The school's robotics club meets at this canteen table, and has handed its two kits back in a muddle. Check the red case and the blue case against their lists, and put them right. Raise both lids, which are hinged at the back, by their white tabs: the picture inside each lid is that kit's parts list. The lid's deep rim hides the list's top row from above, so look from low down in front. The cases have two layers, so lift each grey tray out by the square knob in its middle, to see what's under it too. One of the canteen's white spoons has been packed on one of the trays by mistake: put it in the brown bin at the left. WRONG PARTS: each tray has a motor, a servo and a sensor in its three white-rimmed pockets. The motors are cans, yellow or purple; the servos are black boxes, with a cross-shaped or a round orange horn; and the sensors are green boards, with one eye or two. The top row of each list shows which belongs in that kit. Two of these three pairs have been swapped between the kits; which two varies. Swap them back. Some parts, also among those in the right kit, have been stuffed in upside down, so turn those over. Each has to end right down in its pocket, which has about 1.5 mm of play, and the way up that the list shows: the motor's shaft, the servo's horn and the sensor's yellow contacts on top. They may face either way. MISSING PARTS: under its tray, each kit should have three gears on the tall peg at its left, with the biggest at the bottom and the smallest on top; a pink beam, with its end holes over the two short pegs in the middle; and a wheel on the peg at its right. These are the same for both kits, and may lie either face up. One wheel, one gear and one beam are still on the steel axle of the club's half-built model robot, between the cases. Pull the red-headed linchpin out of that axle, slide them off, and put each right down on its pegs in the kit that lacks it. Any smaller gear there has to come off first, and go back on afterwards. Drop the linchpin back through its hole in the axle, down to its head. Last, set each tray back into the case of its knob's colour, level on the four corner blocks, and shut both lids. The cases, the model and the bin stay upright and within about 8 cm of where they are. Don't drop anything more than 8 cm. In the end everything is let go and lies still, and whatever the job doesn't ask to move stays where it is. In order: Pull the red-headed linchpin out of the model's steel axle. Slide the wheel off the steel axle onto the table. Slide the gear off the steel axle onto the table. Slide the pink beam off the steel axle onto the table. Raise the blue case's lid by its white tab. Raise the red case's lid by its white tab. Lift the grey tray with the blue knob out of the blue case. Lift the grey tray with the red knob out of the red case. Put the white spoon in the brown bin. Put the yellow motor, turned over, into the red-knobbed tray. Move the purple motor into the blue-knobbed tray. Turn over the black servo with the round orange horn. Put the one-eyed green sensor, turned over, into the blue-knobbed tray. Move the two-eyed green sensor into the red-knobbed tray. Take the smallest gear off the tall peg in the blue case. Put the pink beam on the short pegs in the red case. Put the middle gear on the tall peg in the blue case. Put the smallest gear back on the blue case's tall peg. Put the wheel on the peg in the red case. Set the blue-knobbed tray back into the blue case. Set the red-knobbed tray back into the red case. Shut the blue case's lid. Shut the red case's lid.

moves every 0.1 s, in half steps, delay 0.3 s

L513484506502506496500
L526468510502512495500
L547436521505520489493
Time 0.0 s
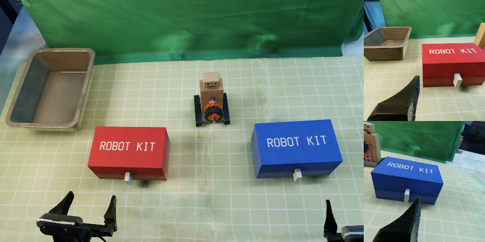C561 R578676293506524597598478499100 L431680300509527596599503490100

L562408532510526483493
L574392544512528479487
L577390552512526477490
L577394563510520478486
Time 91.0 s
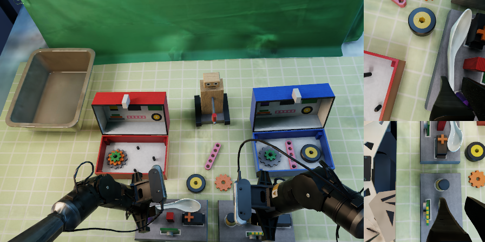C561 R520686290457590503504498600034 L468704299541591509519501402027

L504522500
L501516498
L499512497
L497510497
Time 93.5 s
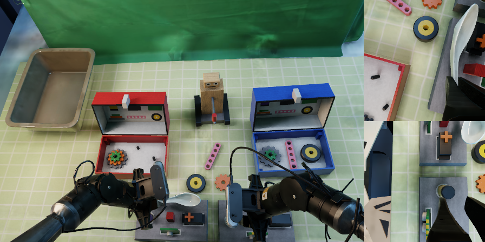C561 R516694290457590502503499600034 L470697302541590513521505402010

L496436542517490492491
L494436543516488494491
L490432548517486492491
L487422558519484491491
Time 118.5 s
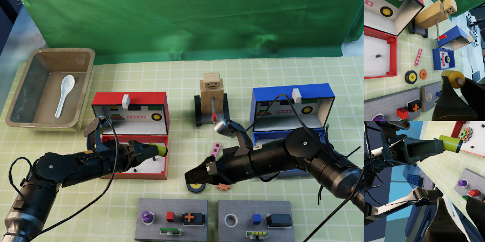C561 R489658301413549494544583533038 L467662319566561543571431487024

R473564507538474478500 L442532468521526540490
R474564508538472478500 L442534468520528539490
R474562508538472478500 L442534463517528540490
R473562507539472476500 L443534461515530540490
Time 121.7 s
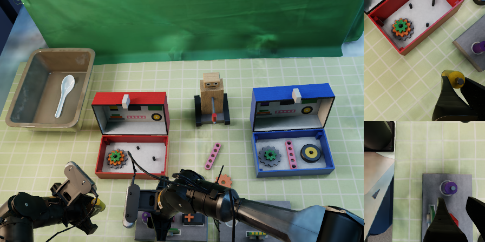C561 R463695292457590502503499600038 L431687296527591530572502430024

hold
R495514502
R488528503
R483536503500502500500
R481532503
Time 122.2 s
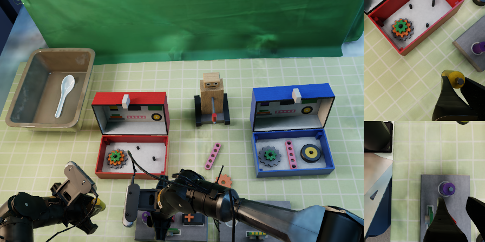C561 R463695292457590502503499600038 L431687296527591530572502430024

R481524503
R483516499
R486508498
R487506499
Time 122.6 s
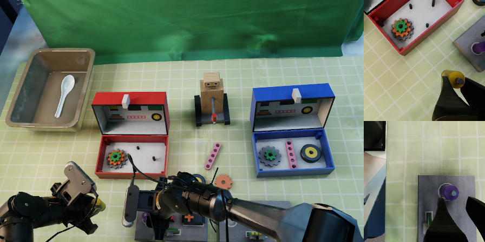C561 R461702293458591503504499600038 L431687296527591530572502430024

R487508499
R487510499
R486510498
R487506499
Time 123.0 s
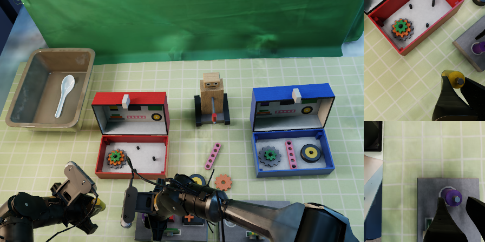C561 R460705293458591503504498600038 L431687296527591530572502430024

R490500498
R495496498
R495494498
R495496498
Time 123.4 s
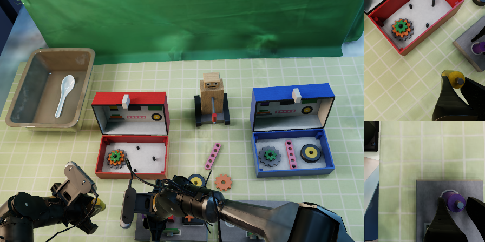C561 R459707293458591503504498600038 L431687296527591530572502430024

R495496498
R496496498
hold
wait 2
R500500500499500502462
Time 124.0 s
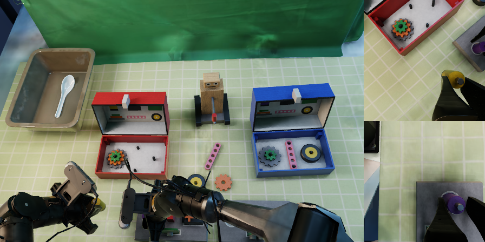C561 R459706293457590503504498600038 L431687296527591530572502430024

R500500500499500502462
R500500500500500500478
R502502501500500500478
R504482502500500500478
R504460502
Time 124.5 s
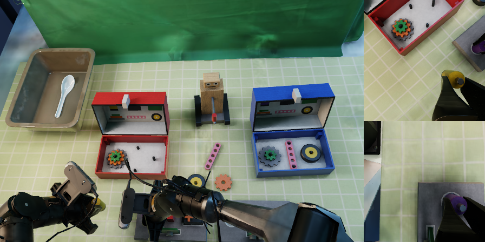C561 R458706293457590503504499600023 L431687296527591530572502430024

R503438499
R503420499
R521414503 L509504500501508498490
R538418504 L518506499499514497490
R562432499 L526508496498522499490
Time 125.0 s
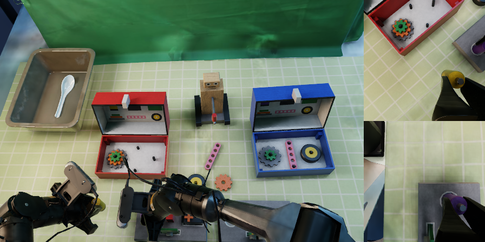C561 R458700292457590502504500600023 L431687296527591530572502430024

R580446498 L531512494498526499490
R588460495 L533512495498528499490
R592470495 L534512493500530500490
R593476493502498496490 L534514493498530499490
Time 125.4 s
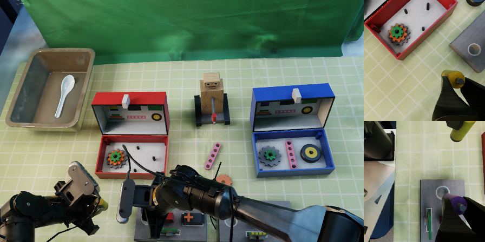C561 R464688292455589503505499600023 L434687296530591529564503424024

R595480492 L534516493498530499490
R565486492 L524514495498520499490
R565496492 L523514497498520499490
R574504491 L525514498500524500490
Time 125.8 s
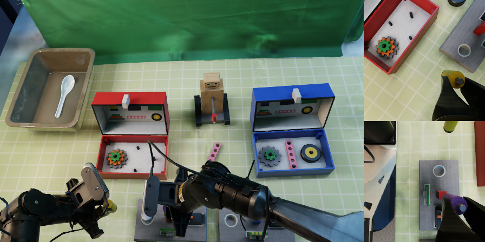C561 R479684292456590504504498600023 L440687295535591524550504413024

R589508492 L531514499500528500490
R561504496 L522512499500520500490
R556510497 L522512499500520500490
R564518498504498502490 L524514500500524500490
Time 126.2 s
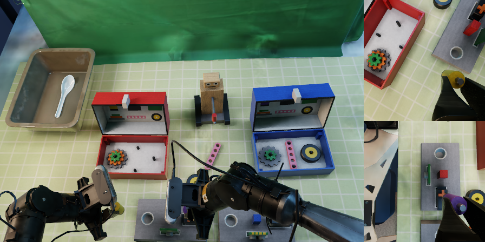C561 R491684291457590503504499600023 L444688294538590519537504407024

R579526496 L529514498499528502490
R556518497 L522512501499520502490
R549528498 L523510502502520501490
R547536497 L525508502502524501490
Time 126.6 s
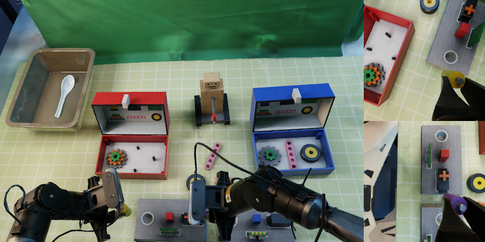C561 R503688290457590503503498600023 L449690293541590513523503403024

R549540498 L527508503504526502490
R538530497 L522508505502520501490
R522526501 L524514506502520501490
R512526503 L526518505502520501490
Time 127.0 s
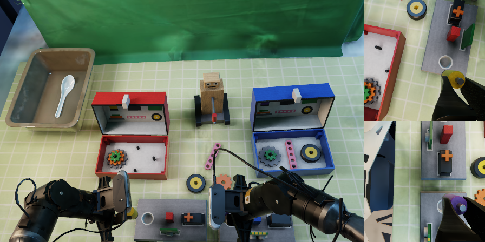C561 R510694289457590503503498600023 L452691292542590508511504401024

R509528504 L526520505503522499490
R508524501 L519516506503516499490
R507518499 L513518506502508501490
R506512496 L507520503
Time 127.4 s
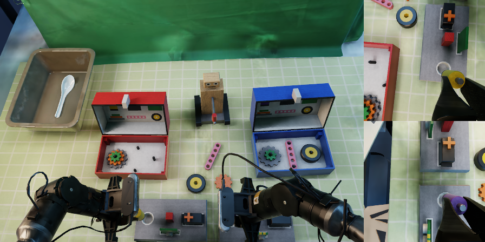C561 R512697290455589505502496600023 L456693292543590504499504400024

R504510495 L505522502
R505510494 L504526500
R507508494 L503528497
R504506495 L503524497
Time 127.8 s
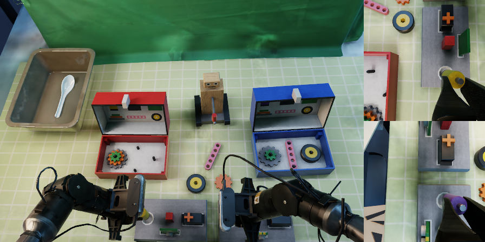C561 R512698290455589505502496600023 L458695292543590503496505400024

R503504497 L503518499
R501502498 L501514498
L501512498
L499510497
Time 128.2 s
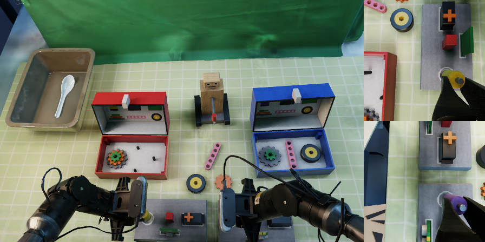C561 R513699290456590505503496600023 L459697292543590503496505400024

L499510497
L501510498
L501508498
L500504500
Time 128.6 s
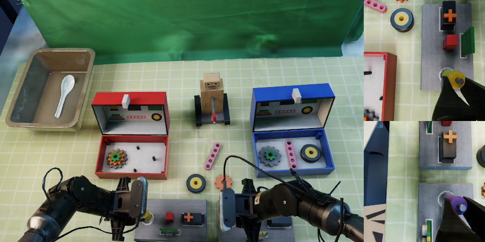C561 R513699290456590504503496600023 L459698292543590502496505400024

hold
hold
hold
R501504498499500497490 L500504500497500501490
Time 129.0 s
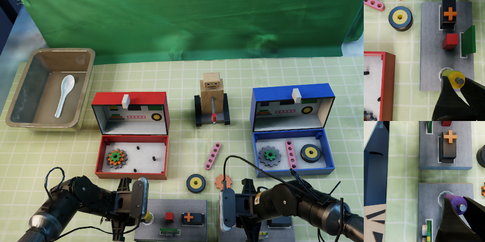C561 R513699290456590504503497600023 L459699292542591502496504400024

R501510498497500497490 L501508498495500502490
R501510498 L500508500
R503510499497498497490
R501508498 L497502501498500499490
R501506498 L498504499
R500506500499500497490 L498506499496500500490
